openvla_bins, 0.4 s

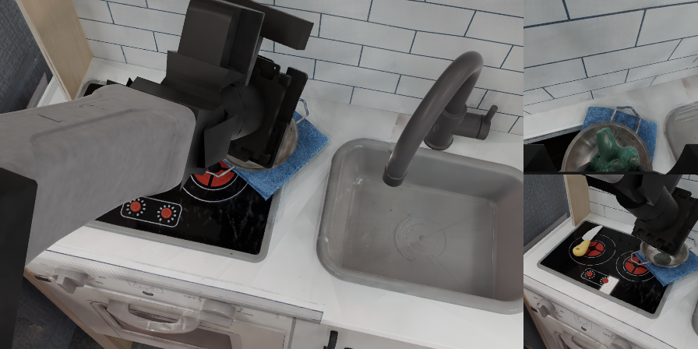R -7 -43 648, 33 -19 92, 89 40 -24, 42. Camera 597, 0 -48 -88

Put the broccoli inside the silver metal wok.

128 128 128 128 128 128 124
